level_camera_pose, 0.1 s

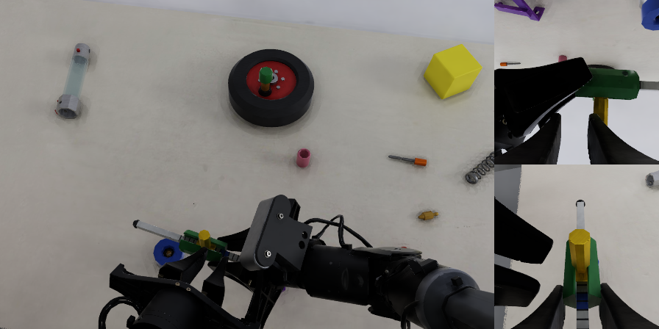R -28 602 203, -83 50 25, 32 6 95, 27. L -42 554 174, 34 54 77, -92 3 39, 20. Camera 722, 0 87 49, 100 0 0
R493650301417550525532506595027 L489638293534554577408503539020

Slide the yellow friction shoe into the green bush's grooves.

R494652301418551526533507594000 L487638295531554578407502536020
